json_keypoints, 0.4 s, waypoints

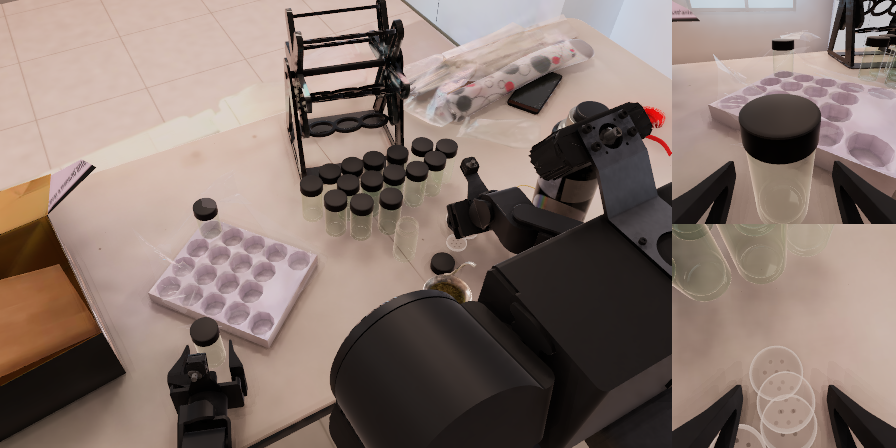R 437 -238 21, 57 -10 -82, -16 -99 0, 58. L 383 312 53, 93 -34 -11, -34 -94 0, 65. Camera -118 344 897, 58 -30 -76, -47 -88 0
{"right": {"points": [368.2, -226.5, 118.9, 443.1, -199.3, 21.0, 430.4, -276.6, 21.2]}, "left": {"points": [271.3, 353.0, 66.7, 368.6, 272.0, 53.0, 397.9, 352.1, 53.3]}}

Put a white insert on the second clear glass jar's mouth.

{"right": {"points": [368.1, -226.8, 116.6, 442.2, -198.7, 17.9, 429.2, -277.5, 18.1]}, "left": {"points": [281.3, 350.3, 60.3, 378.6, 268.9, 47.5, 408.2, 349.8, 47.8]}}
